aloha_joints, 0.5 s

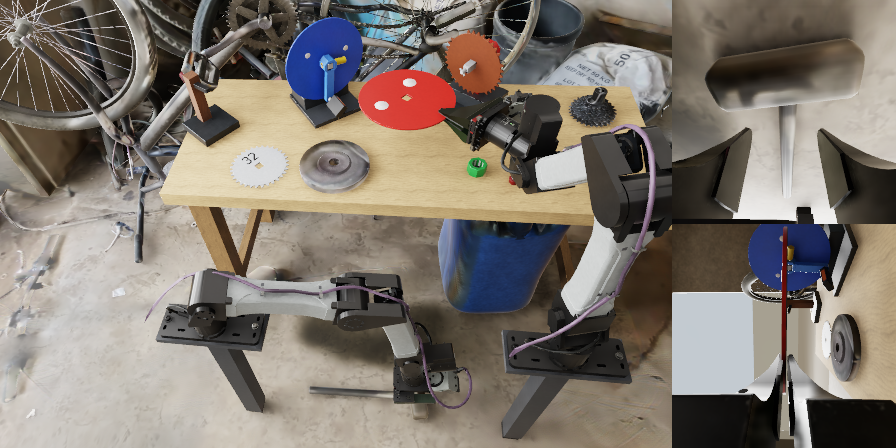R joints 14 95 42 53 -32 91, 396 -105 686, 69 72 0, -1 1 -100, 4. L joints -81 193 116 -6 0 8, 63 -55 53, 1 -13 -99, -100 -3 -1, 64. Camera -410 -17 1332, 61 12 -78, 12 -99 -6
[-1.409, 3.360, 2.025, -0.109, 0.009, 0.133, 0.74, 0.250, 1.655, 0.737, 0.922, -0.555, 1.586, 0.05]

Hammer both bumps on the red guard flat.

[-1.408, 3.426, 2.095, -0.146, 0.007, 0.125, 0.75, 0.250, 1.655, 0.737, 0.922, -0.555, 1.586, 0.00]
